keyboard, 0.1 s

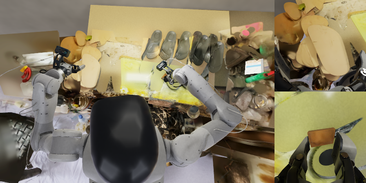R 206 1103 454, -29 90 31, 73 0 69, 43. L -358 873 455, 26 57 78, 94 4 -34, 126. Camera 1132, 0 95 30, 100 0 0

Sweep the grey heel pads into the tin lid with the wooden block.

R> x15
